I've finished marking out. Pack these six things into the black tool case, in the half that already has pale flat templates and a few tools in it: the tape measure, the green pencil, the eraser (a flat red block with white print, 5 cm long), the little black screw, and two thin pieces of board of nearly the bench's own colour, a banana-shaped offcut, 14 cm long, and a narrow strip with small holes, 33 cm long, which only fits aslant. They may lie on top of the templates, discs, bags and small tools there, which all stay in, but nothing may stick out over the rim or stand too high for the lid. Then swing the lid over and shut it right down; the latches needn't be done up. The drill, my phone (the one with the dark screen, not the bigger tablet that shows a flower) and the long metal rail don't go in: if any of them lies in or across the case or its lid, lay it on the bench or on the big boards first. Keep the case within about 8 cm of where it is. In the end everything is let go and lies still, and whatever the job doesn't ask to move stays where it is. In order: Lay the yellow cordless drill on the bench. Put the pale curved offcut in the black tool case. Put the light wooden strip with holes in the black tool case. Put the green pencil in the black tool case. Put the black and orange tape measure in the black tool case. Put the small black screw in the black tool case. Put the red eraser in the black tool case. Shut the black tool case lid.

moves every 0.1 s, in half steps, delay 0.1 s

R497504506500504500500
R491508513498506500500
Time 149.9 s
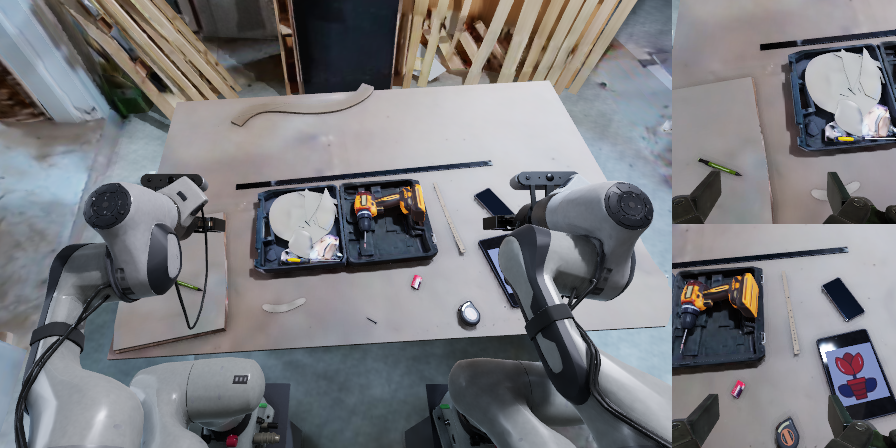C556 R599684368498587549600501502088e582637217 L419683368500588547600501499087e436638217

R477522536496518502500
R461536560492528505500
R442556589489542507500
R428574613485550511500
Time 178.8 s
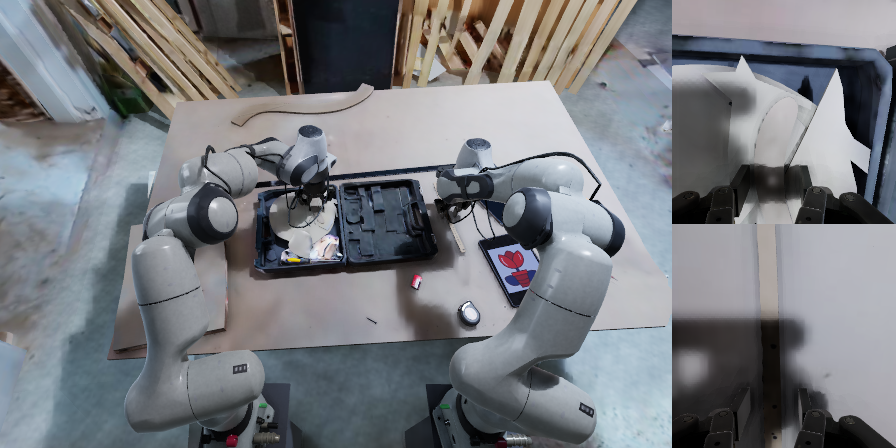C556 R601782445500600500599500515043e608650346 L479770446499600499598501518045e426654352

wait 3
R500500500500500500460
R500500500500500500460
R500500500500500500460
R502504496498500500474
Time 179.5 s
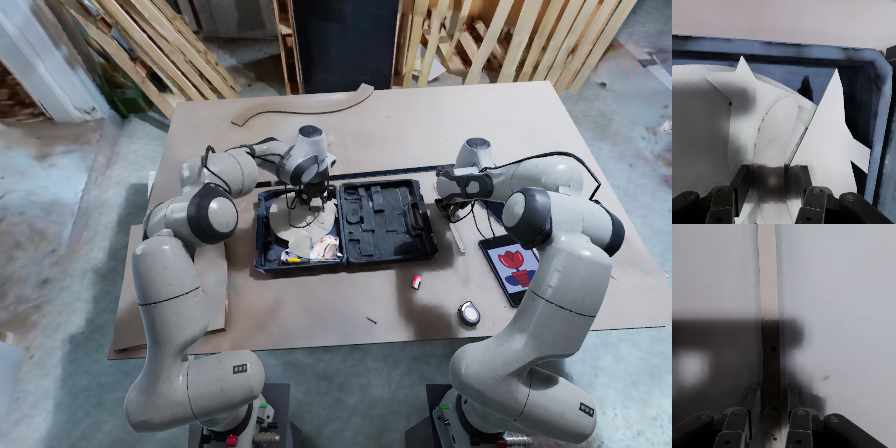C556 R601782446500600500599500515013e608650346 L479770446499600499598501518045e426654352

R499498494498500500487
R499498494498500500487
R499498494498500500487
R499498494
R499498494
R499498494
R499498494
R499498494
R499498494
R499498494
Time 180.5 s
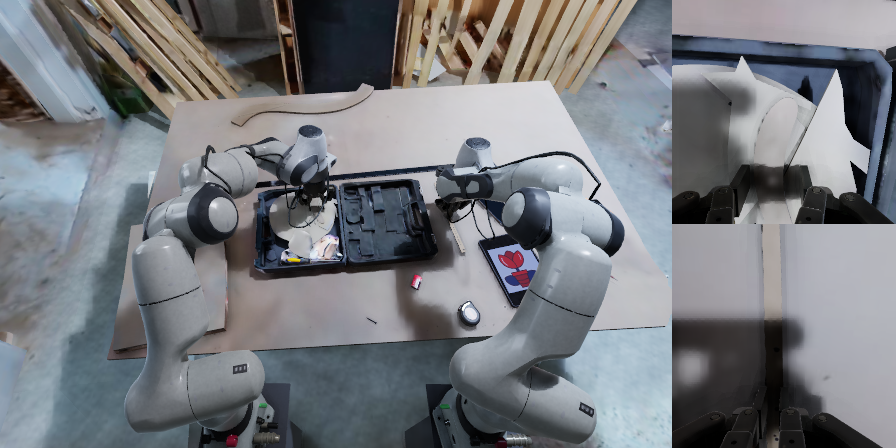C556 R601782445501600500599499515013e607649346 L479770446499600499598501518045e426654352

R499498494
R499498494
R499498494
R499498494
R500500496
R500500496
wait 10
R500490498 L500492500
R500482498 L500484498
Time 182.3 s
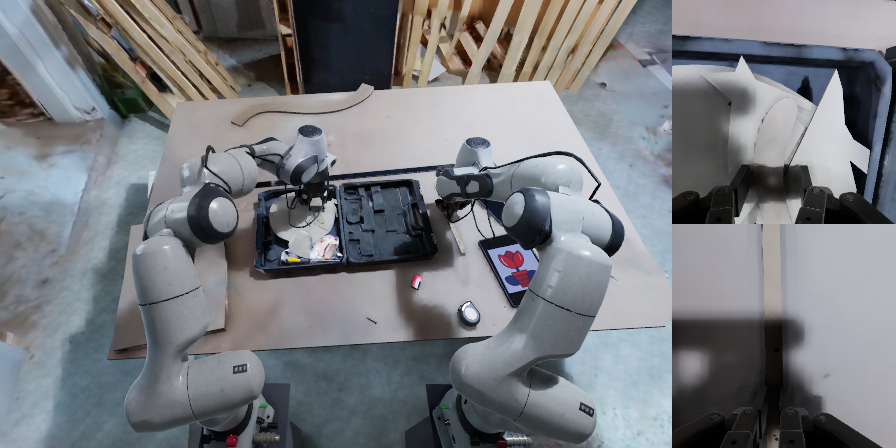C556 R601782445501600499599500515013e607649346 L479770446499600499598501518045e426654352

R494450497 L491456493
R490420499 L481430486
R456392498504494500490 L445414463500488502500
R421374495504490500490 L410402438502478502500
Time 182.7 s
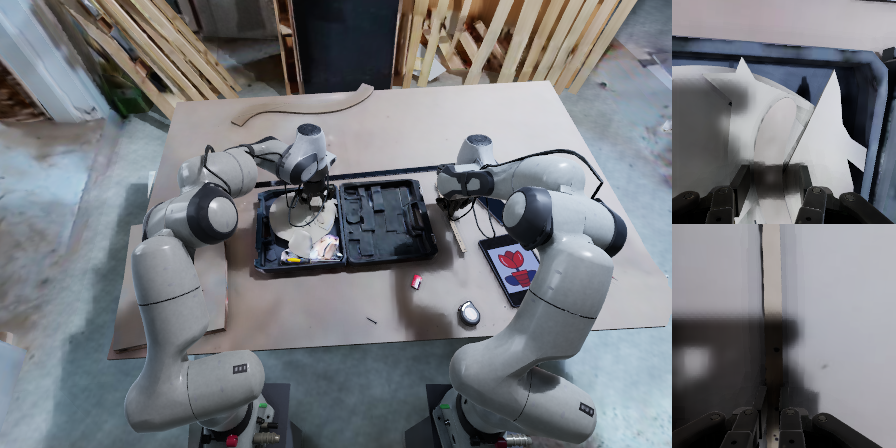C556 R601775444500600498599500514013e605645344 L479767447501600498598499520045e424651350

R377394489504484500490 L373418407502466504500
R348422483502480500490 L349440383503460506500
R334454480502480500490 L344462369503456506500e461366375
R330476483502482500490 L347478363503454506500e479376373
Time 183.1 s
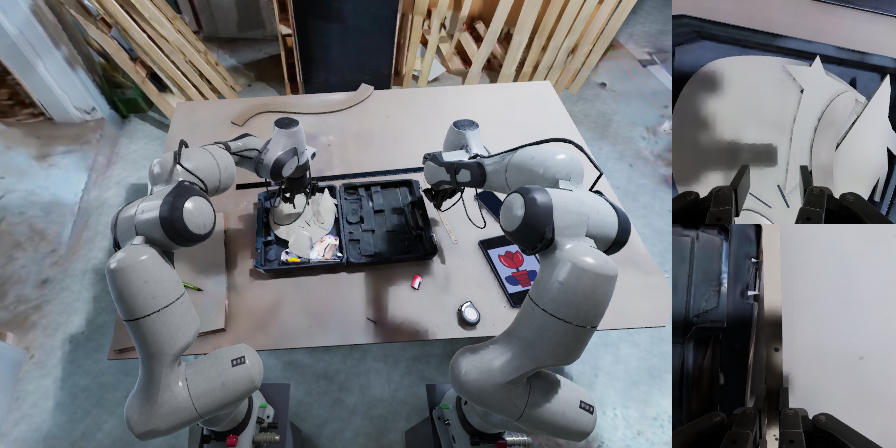C556 R580762442501600499597500524013e599638340 L461759438503600497594499534045e417640341

R332486487502484502490 L349482363503454508500
R335486490504484502490 L350482367505454510500
R337482492504484502490 L350482369505454510500
R337480494504484502490 L350482369505454510500
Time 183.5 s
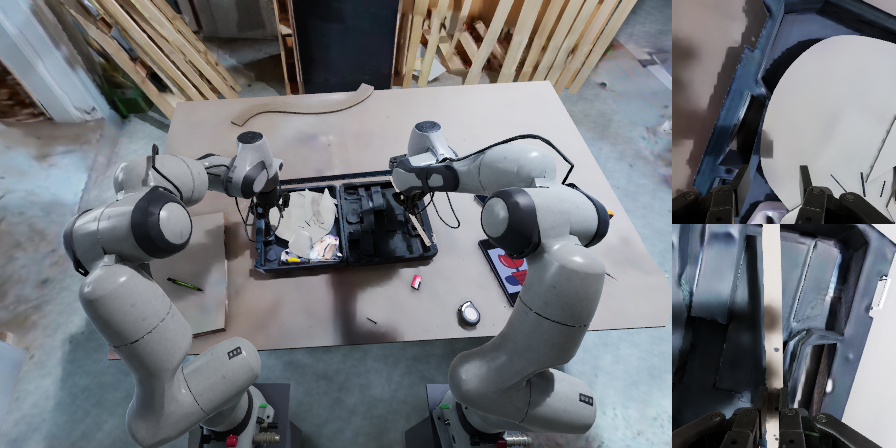C556 R554761437500600498594501534013e589636340 L440759423504600497585498553045e413628328

R335480496504484500490 L350482369505454510500
R334478502504484500490 L352482370505456512500
R332478509506484499490 L352484370503458512500
R328482513506484501490 L354484372503458512500
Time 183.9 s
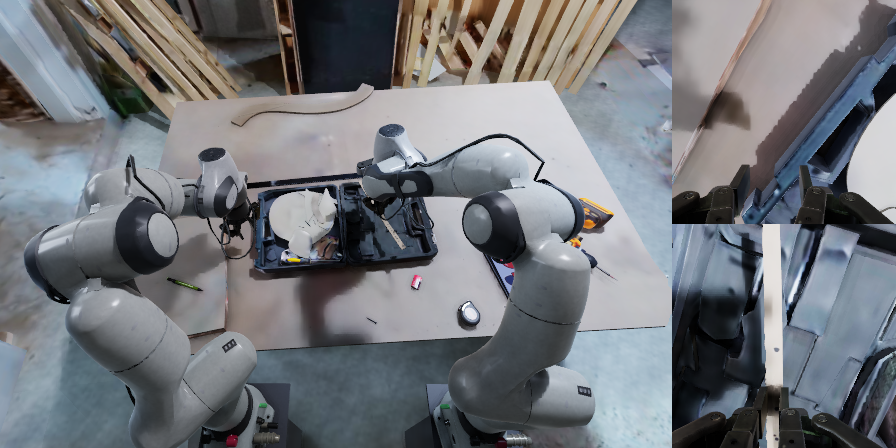C556 R529759432500600498590500543013e580637340 L419758408504600498570499571045e413620315

R327490517504484502490 L354484372503460510500
R327496521504484502490 L353486374503460510500
R328500525504484502490 L353488374503460512495
R326502527506484501490 L355490376503458512495
